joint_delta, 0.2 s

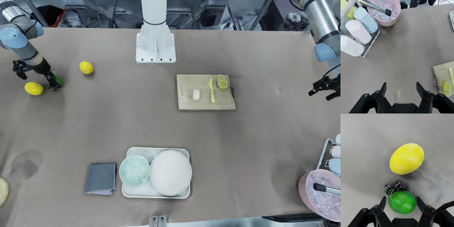R joints 34 -113 107 -44 112 119, 279 -577 16, 1 -1 -100, -82 -58 0, 88. L joints -86 -91 -93 -100 -143 0, 526 736 218, 7 -14 -99, -23 -97 12, 87. Camera 857 2 808, -41 8 -91, 6 100 6

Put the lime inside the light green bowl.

R498499500501499501459 L500500500500500500501
